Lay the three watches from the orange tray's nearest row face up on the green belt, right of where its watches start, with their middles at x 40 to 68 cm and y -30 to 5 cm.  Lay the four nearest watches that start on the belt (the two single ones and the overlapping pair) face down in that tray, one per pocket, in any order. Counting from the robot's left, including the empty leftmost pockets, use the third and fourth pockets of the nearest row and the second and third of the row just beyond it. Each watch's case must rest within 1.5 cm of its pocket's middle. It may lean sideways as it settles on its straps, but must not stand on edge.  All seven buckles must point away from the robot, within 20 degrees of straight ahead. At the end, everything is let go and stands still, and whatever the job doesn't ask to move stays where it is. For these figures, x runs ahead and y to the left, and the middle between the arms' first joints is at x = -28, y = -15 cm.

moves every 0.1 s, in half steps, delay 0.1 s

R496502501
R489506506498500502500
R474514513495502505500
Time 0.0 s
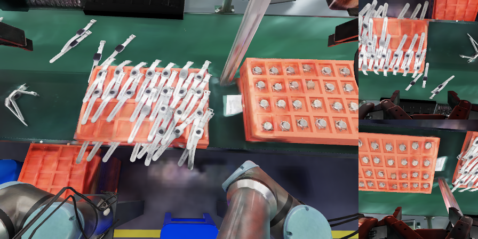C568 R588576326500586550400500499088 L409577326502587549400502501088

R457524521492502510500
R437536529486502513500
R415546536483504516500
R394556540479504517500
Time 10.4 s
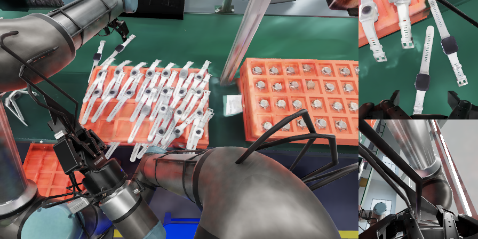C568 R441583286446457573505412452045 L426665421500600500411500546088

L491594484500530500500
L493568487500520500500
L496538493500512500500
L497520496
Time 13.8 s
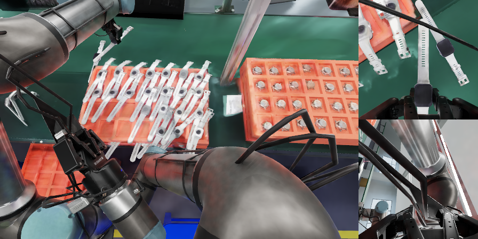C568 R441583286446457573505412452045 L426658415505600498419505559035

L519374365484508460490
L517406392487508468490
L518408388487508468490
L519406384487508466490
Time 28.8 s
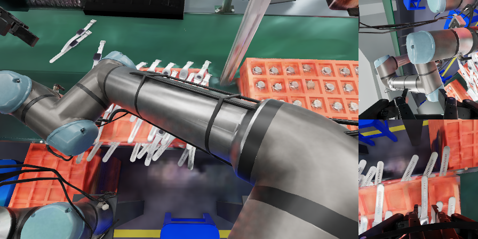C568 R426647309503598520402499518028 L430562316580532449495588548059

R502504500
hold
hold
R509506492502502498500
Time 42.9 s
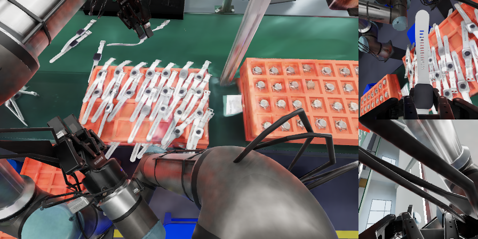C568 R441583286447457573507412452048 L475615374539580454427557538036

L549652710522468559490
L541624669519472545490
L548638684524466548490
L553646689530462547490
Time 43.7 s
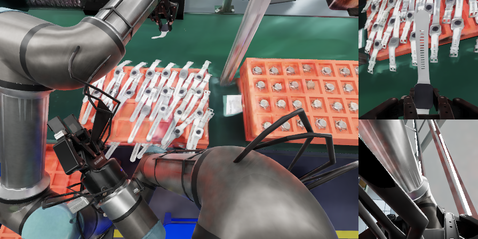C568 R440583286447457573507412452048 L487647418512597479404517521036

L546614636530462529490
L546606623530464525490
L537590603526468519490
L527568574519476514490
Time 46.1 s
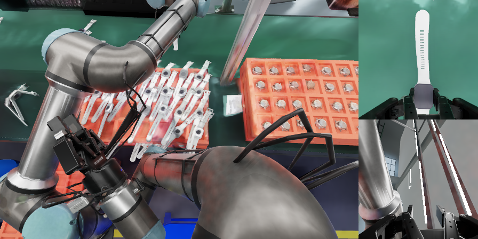C568 R440583286447457573507412453048 L494676439499600499400499501036

L500498500500500498517
L500498500500500498517
L500498498500500500517
L498498500500500500517
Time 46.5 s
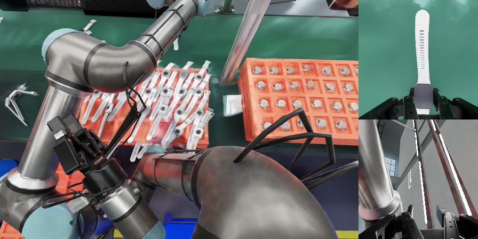C568 R440583286447457573507412453048 L495676439500600499400500501044

L498478500500500500516
L498458500
L492424500
L486392501
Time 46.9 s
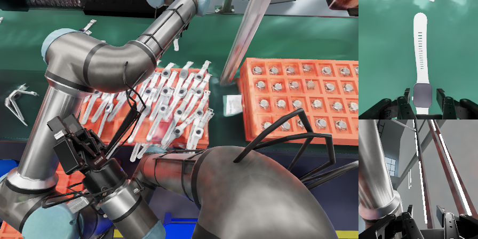C568 R440583286447457573507412452048 L494672439500600498400500501053

L480392502
L474400501
L478426500
L484452501
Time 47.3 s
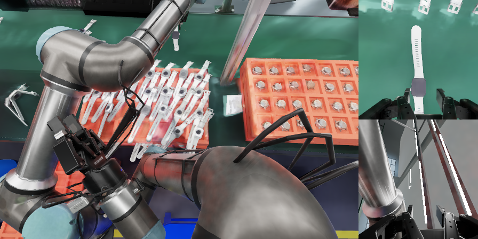C568 R440583286447457573507412452048 L492662439500600498400500501053

L492470500
L496482501
L498488500
L500492500
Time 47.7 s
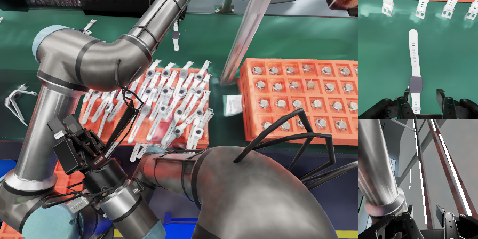C568 R440583286447457573507412452048 L491659439500600498400500501053

L500494500
L500496500
hold
hold
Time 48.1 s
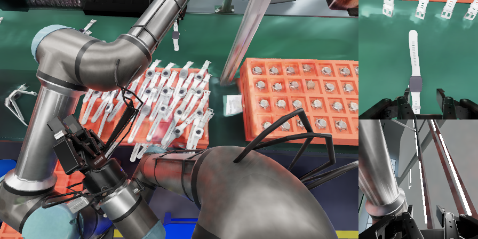C568 R440583286447457573507412452048 L491658439500600499400500501053

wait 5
L490502502
L464502503
L423502503
L372500502500504500500
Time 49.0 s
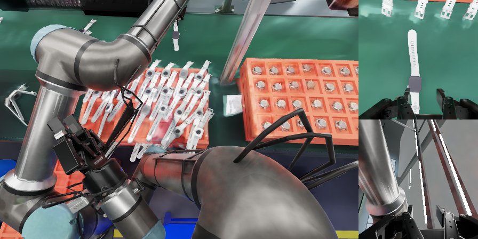C568 R440583286447457573507412453048 L488659439500600499400500501053

L322500496
L278504482502506500500
L242506465502506500500
L293506465
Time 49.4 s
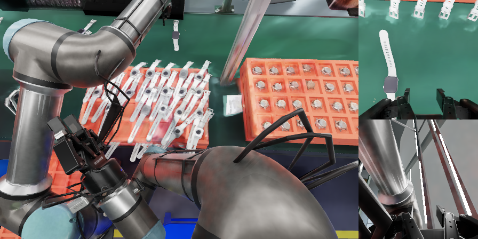C568 R440583286447457573507412453048 L466659438500600499400500503053

L279510445502506500500
L271512426502506500500
L251516402502508500500
L303514416
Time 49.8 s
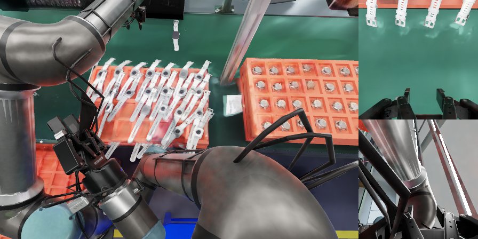C568 R440583286447457573507412453048 L439660432500600500400500506053

L306516401
L319516394500506500500
L326518387
L345516393
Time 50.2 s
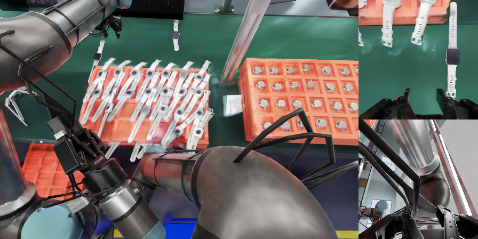C568 R440583286447457573507412452048 L416662420500600500400500508053

L382514412
L422510438
L456506464
L478502480
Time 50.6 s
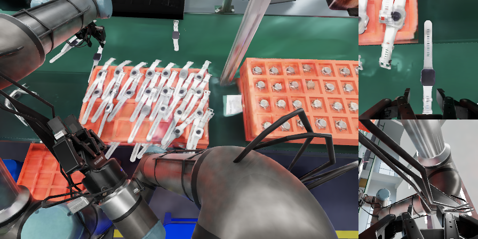C568 R440583286447457573507412452048 L402664410500600500400500509053

L488500490
L495500495
hold
hold
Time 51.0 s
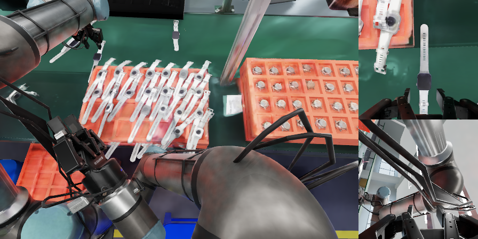C568 R440583286447457573507412452048 L401664409500600500400500509053

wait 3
L497526496
L493576487
L490602480
L492594479
L495570485
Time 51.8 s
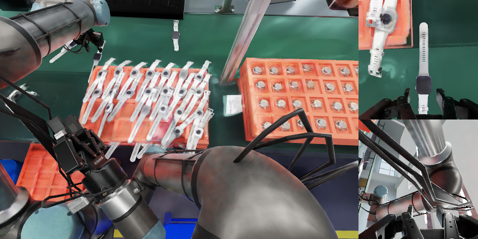C568 R440583286447457573507412452048 L400672407500600500400500509053

L496542491
L499524494
L499514496
L500510498
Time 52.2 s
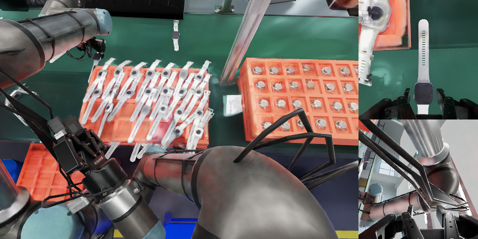C568 R440583286447457573507412452048 L400676406500600500400500509053

L500508498
L500504500
hold
hold
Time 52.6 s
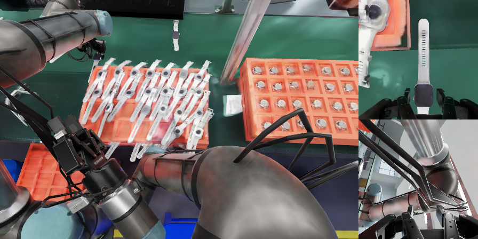C568 R440583286447457573507412452048 L400677406500600500400500509053

hold
hold
L500498500502500500460
L500498500502500500460
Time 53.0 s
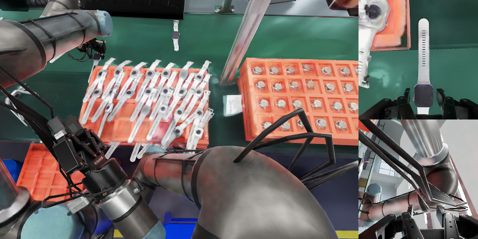C568 R440583286447457573507412453048 L400677406500600500400500509053

L500498500502500500460
hold
L500496500500500500460
L500496500500500500465
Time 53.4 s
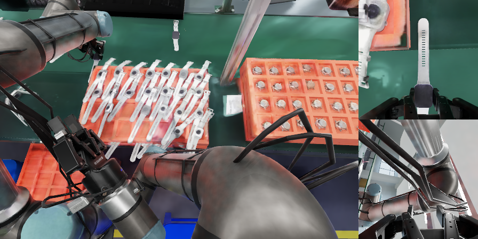C568 R440583286447457573507412453048 L399677406500600500400500509035

L500498500500500500466
L500498500500500500466
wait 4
L500476500
L500450500
L502408498
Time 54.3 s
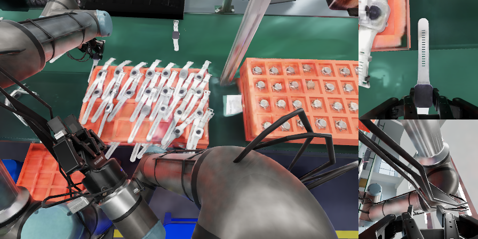C568 R440583286447457573507412453048 L399676406500600500400500509035

L503372495500502498490
L516356466498508488490
L528352439498514478490
L540358408495520466490
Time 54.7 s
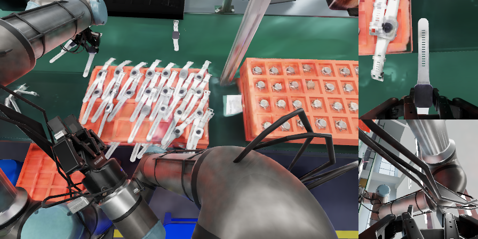C568 R440583286447457573507412453048 L400661404503600500401503511035

L550364386496526458490
L542402404495522464490
L544404397494522462490
L547404392494524460490
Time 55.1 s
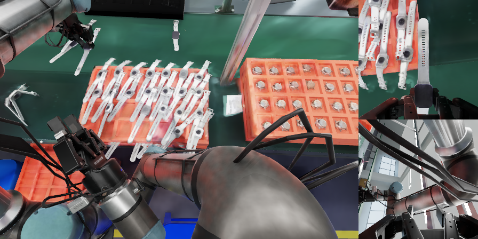C568 R440583286447457573507412453048 L406644391520598496404520521035

L553394381493526456490
L559386370494528452490
L546410397494522462490
L548408394494522460490
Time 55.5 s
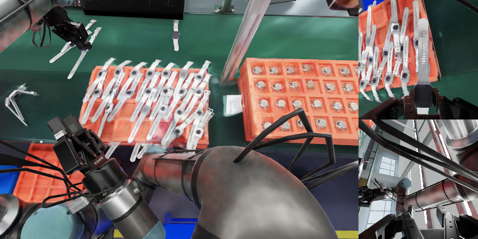C568 R440583286447457573507412453048 L412633378535593491411536529035

L549404390494524458490
L553394379493526455490
L557384368494528450490
L544410397496522462490
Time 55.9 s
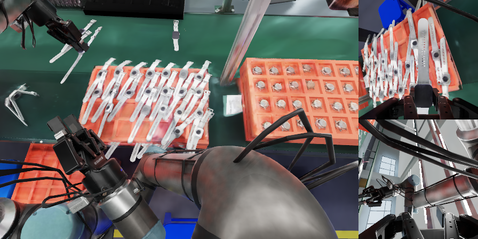C568 R440583286447457573507412453048 L418621365549586484422551537035

L546408395496522460490
L547404390494522460490
L553394379493526456490
L557384368492528453490
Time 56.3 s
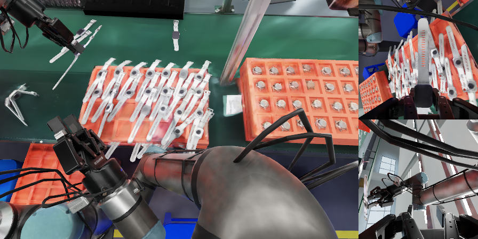C568 R440583286447457573507412453048 L424610351561576477436564542035

L544408397494522462490
L546404395496522460490
L545402393496522458490
L551392381495526454490
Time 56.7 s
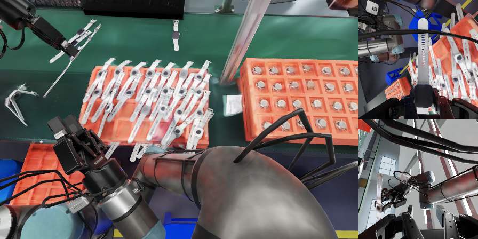C568 R440583286447457573507412453048 L429598338570564469453575546035

L555382370494528452490
L543408399494522462490
L546404395494522460490
L547402392494524460490
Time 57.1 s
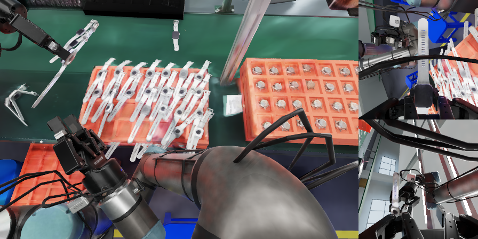C568 R440583286447457573507412453048 L436584322577548458474584548035

L544406397494522460490
L541410402495522464490
L530434428497516474490
L519456453498510482490
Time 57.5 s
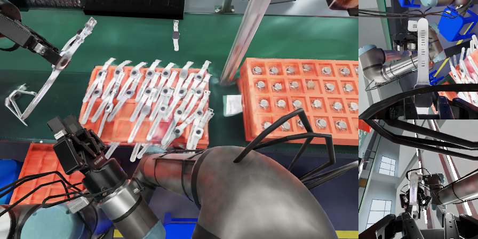C568 R440583286447457573507412453048 L441573311580535451491587548035

L511476475498506490490
L506488489
L503496495
hold
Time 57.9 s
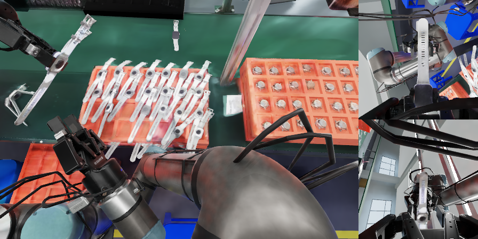C568 R440583286447457573507412453048 L442571309580532449495588548035

hold
hold
R484492509499496496500
R448474535500486492500
R416458558499476486500
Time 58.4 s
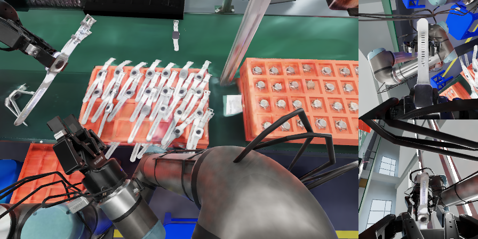C568 R439583287445457572506412453048 L442571308580532449495588547035

R411454565499472486500
R429462553500478488500
R454476536498484492500
R476486521499492496500
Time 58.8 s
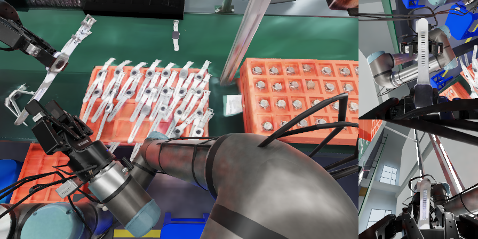C568 R429578294436461566506412454048 L442571309580532449495588547035

R490492510
R497494505
R498496502
R500496502
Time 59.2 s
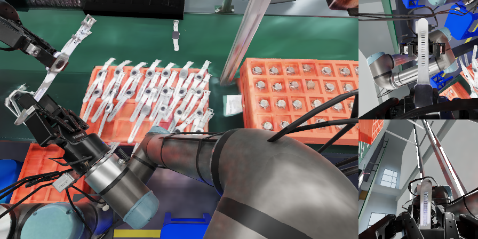C568 R428577295435462565506411454048 L442571309580532449495588547035

hold
R500498500500500500460
R502498500500500500460
R500500498500500500460
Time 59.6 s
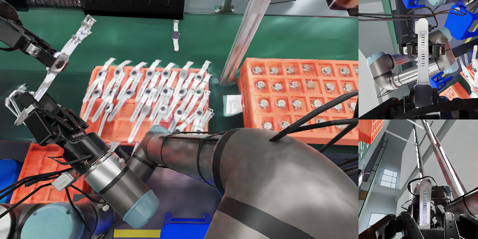C568 R428577295435461565506412454048 L442571309580532449495588547035

hold
R500502498500500500465
R500502498500500500479
R502502500500500500479
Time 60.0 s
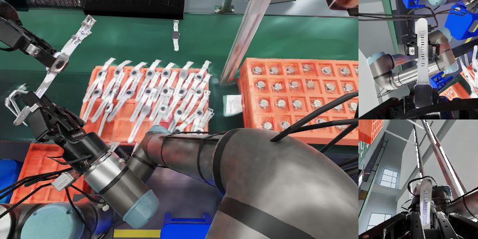C568 R428577295435462565506411454021 L442571309580532449495588547035

R500502500500500500479 L500500500502500500524
R500502500 L500500500502500500524
L498498502502500500524
L495496503502500500524
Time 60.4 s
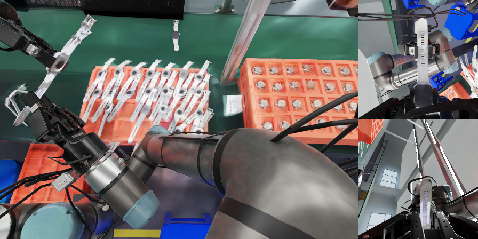C568 R428577295435461565506412454021 L442571308580532449495588548044

L469476521500500500522
L442454538500500500507
L428444547
L421438553
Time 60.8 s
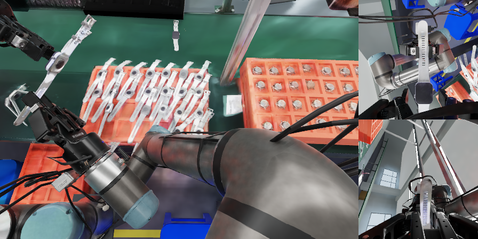C568 R428577295435461565506412454021 L438568311580532449495588548059

L439452541
L459468527
L477482515
L487492509
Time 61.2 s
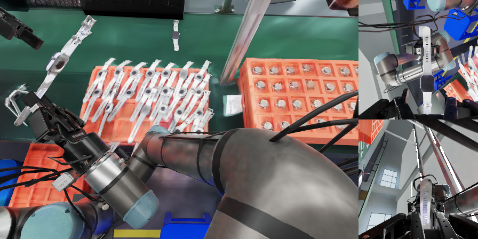C568 R428577295435462565506411454021 L431562316580532449495588548059

L495496505
L496498503
hold
hold
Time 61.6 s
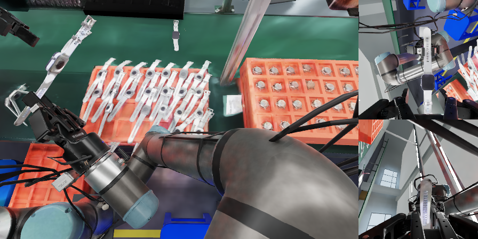C568 R428577295435462565506411454021 L430562316580532449495588548059

hold
R498500500
R493504506499500496490
R486510513496500493490
R476520521493502487490
R466530532488502482490
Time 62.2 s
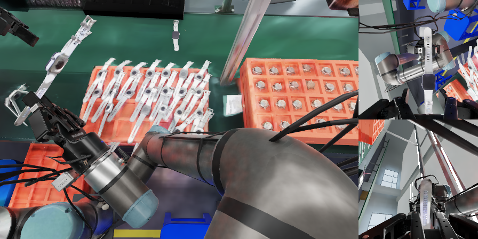C568 R427579296434465566503411455021 L430562316580532449495588548059

R455538540485502475490
R449550549481504469490
R444560554478504464490
R441572561475504458490
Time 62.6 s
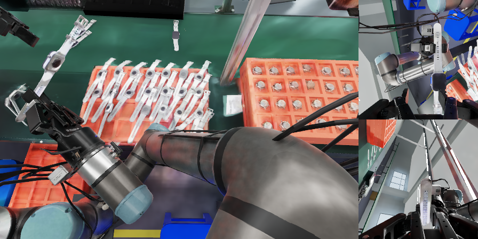C568 R421584301431476568494408461021 L430562316580532449495588548059

R439582563472504455490
R442594567472506451490
R446604566469506447490
R454612565466506444490
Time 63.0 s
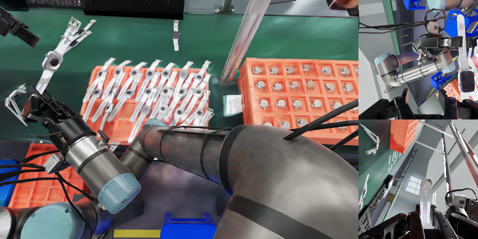C568 R414594309430498571475407472021 L430562316580532449495588548059

R463620561465506440490
R473628557463506438490
R486632550462506436490
R499634543461506437490
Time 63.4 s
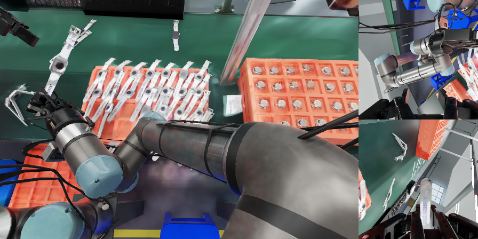C568 R409610316435526571451414486021 L430562316580532449495588548059

R513634536460506435490
R526632527460506435490
R539628519460506435490
R551622510460506435490
